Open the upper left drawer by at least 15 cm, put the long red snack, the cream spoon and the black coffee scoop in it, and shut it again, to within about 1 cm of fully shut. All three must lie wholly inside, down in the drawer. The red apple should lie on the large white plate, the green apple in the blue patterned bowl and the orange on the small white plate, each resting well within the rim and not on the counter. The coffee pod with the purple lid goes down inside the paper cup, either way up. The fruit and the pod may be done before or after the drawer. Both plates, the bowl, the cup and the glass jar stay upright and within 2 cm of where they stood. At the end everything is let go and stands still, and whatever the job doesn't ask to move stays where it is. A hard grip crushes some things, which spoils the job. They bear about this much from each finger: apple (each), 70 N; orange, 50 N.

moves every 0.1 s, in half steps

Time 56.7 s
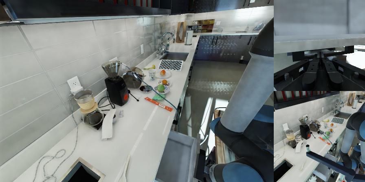C533 R563665310503592538547465581001

R514430485504512504499
R517430488504512504499
R519434490504510504499
R517446494502508504499
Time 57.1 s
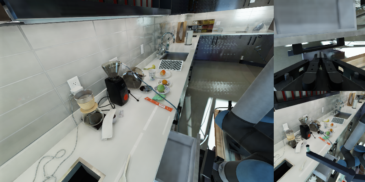C533 R566653308503592540553465577001

R513464495
R504484498
R500496498
hold
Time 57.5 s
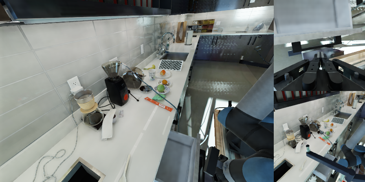C533 R567650308503592540554465576001

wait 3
R489498505502504500499
R463492522506518505499
R426484550511538511499
R392474583516558518499
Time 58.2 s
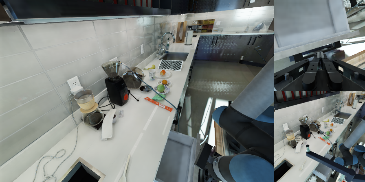C533 R559648313505590543567465566001

R368468619520572520499
R360462658526584523499
R366458695529590525499
R385456727533594526499
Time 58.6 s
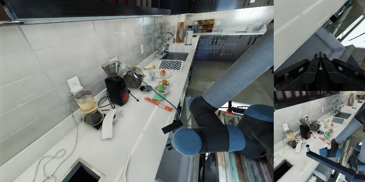C533 R534641343517584552594471516001

R411456748536594524499
R442456759538592522499
R473458753538586518499
R501462733534576516499
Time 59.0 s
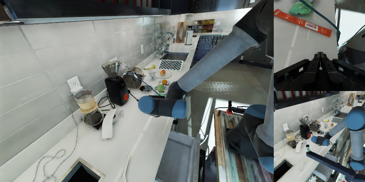C533 R524633389537575555589488457001

R518470701531564511499
R528478654523548509499
R522486595516530504499
R512494541506512501499
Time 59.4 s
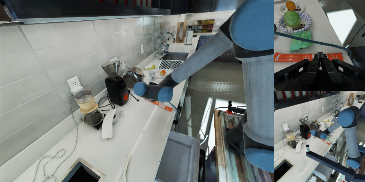C533 R527628414548570553574500433001

R503500510
hold
hold
hold
R508522515
